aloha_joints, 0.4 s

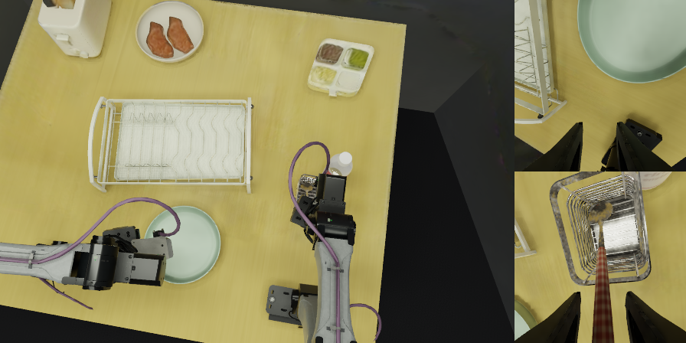R joints 3 64 43 -53 -9 18, 219 -271 117, 26 17 -95, -21 -95 -23, 37. L joints -85 80 68 -84 -20 -14, 74 113 180, 33 12 -94, -89 -29 -35, 27. Camera 41 -186 1092, 26 5 -97, 17 -99 -1
[-1.483, 1.392, 1.188, -1.462, -0.343, -0.244, 0.30, 0.053, 1.117, 0.755, -0.930, -0.159, 0.316, 0.41]

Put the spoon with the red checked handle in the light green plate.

[-1.483, 1.392, 1.188, -1.462, -0.343, -0.244, 0.31, 0.053, 1.118, 0.755, -0.930, -0.160, 0.316, 0.00]
